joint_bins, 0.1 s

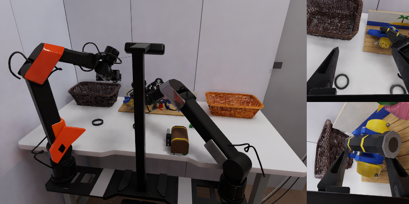R joints 50 146 -110 -14 -22 69, 471 133 70, 83 41 -37, -9 -57 -82, 58. L joints -36 83 -67 20 39 -24, 339 226 228, 84 15 -52, 17 -99 -1, 85. Camera -556 -117 520, 90 13 -41, 14 -99 1

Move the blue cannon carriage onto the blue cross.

128 127 128 129 129 128 48 128 128 128 128 128 128 229
